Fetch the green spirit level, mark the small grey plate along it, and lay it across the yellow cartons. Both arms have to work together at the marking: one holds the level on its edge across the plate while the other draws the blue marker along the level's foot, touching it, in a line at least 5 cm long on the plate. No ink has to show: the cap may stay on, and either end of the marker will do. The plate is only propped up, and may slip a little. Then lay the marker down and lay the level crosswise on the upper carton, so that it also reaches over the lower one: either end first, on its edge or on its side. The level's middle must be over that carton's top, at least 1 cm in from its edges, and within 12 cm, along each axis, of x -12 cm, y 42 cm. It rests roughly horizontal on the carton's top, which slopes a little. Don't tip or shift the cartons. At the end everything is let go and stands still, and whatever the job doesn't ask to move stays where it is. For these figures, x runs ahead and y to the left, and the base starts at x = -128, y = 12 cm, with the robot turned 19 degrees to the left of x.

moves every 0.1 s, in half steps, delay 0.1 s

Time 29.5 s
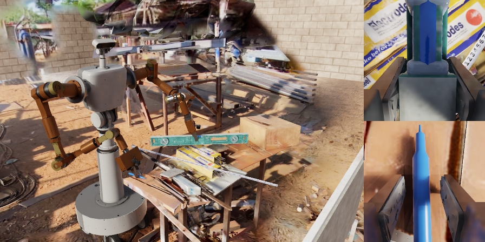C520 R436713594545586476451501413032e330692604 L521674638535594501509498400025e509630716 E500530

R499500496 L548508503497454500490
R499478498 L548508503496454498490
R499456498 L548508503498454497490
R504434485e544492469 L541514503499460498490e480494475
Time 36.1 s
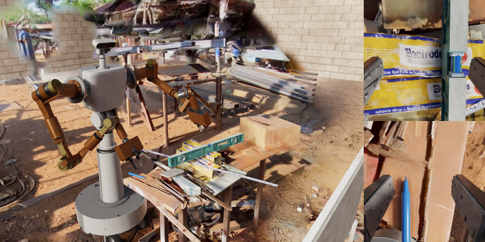C520 R439693585545586475451500413040e345688593 L533668652533593515558492419059e511631719 E500530

hold
hold
hold
hold
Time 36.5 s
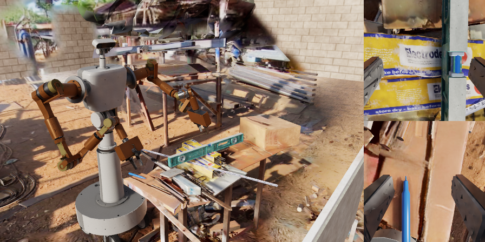C520 R439693585545586475451500413040e345688593 L533668652533593515558492419059e511631719 E500530

done
